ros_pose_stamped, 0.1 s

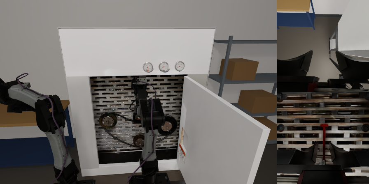R 411 -177 599, 68 0 73, -1 -100 0, 44. L 277 462 464, 84 0 -54, 0 -100 0, 87. Camera -594 -70 871, 93 -10 -35, -11 -99 0
right_pose: {position: {x: 0.4114, y: -0.1771, z: 0.5992}, orientation: {x: 0.368, y: -0.002, z: 0.930, w: 0.003}}
right_gripper: {position: 0.0439}
left_pose: {position: {x: 0.2768, y: 0.4622, z: 0.4643}, orientation: {x: 0.877, y: 0.000, z: 0.481, w: 0.002}}
left_gripper: {position: 0.0870}

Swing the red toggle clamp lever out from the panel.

right_pose: {position: {x: 0.4111, y: -0.1767, z: 0.5997}, orientation: {x: 0.366, y: 0.000, z: 0.931, w: 0.002}}
right_gripper: {position: 0.0392}
left_pose: {position: {x: 0.2768, y: 0.4621, z: 0.4644}, orientation: {x: 0.877, y: 0.000, z: 0.481, w: 0.002}}
